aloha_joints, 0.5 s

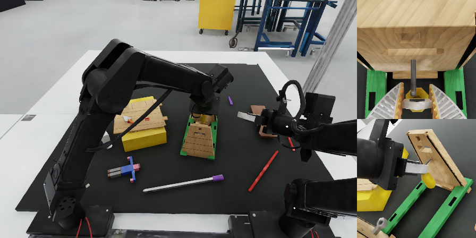R joints -14 60 16 15 -57 5, 278 -212 168, 68 69 -27, 52 -70 -49, 89. L joints -51 126 97 -30 -24 -34, 395 -84 97, 61 -10 -79, -17 -98 0, 19. Camera -208 -4 563, 76 3 -65, 4 -100 0
[-0.882, 2.198, 1.697, -0.519, -0.417, -0.589, 0.22, -0.243, 1.047, 0.284, 0.255, -1.001, 0.090, 0.99]

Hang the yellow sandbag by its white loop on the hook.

[-0.875, 2.220, 1.732, -0.530, -0.425, -0.578, 0.00, -0.243, 1.047, 0.284, 0.255, -1.001, 0.090, 1.00]
